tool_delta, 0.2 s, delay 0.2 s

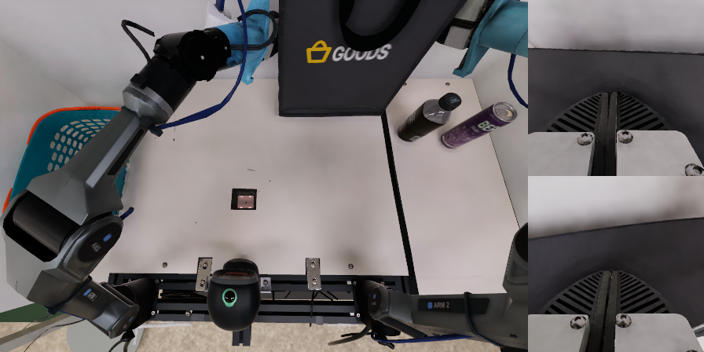R 314 294 397, -41 41 81, 20 91 -36, 0. L 35 335 402, 58 42 70, 28 -91 31, 0. Camera 583, -1 96 28, 100 1 0

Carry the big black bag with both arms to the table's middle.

R415490510500489497500 L489498452495493502500
